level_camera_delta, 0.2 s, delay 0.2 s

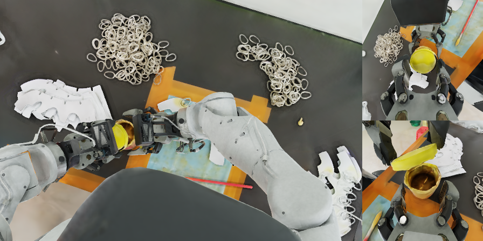R -135 1005 144, -93 34 -12, -13 0 99, 91. L -159 934 126, 65 66 38, 28 25 -93, 63. Camera 1038, 0 98 18, 100 0 0

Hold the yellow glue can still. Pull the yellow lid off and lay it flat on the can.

R526491504500500500501 L503500508499546519482
